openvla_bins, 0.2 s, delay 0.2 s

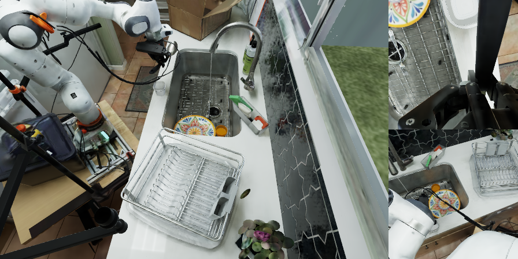R -182 -360 1127, 6 54 84, -94 -25 22, 17. Camera 849, -1 -57 -82

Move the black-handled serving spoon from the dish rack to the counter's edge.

129 118 146 133 123 120 1
